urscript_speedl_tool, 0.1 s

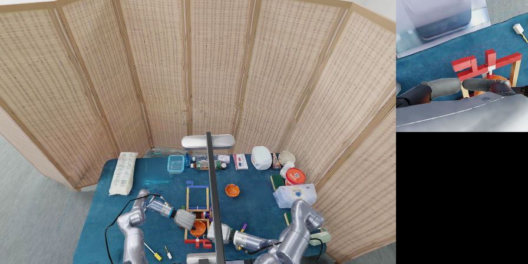R 71 1090 304, -27 95 -18, -94 -21 28, 1, tips -8 104 107, -23 118 131, -28 81 85, -45 83 78, -63 85 73. L -39 1166 405, 21 98 6, 86 -15 -49, 11, tips -6 95 113, 14 112 143, 16 84 79, 34 90 74, 51 88 66. Camera 1247, 0 72 69, 100 0 0

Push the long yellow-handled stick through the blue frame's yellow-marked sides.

speedl(in_tool([-0.089, -0.092, -0.076, -0.07, 0.06, 0.42]), a=5) # right
rq_move(254) # right
set_thumb([0.000, 0.000, 0.000]) # right
set_index([0.000, 0.000, 0.000]) # right
set_middle([0.000, 0.000, 0.000]) # right
set_ring([0.000, 0.000, 0.000]) # right
set_little([0.000, 0.000, 0.000]) # right
speedl(in_tool([-0.006, -0.005, -0.131, 0.09, 0.02, -0.11]), a=5) # left
rq_move(213) # left
set_thumb([0.000, 0.000, 0.000]) # left
set_index([0.000, 0.000, 0.000]) # left
set_middle([0.000, 0.000, 0.000]) # left
set_ring([0.000, 0.000, 0.000]) # left
set_little([0.000, 0.000, 0.000]) # left
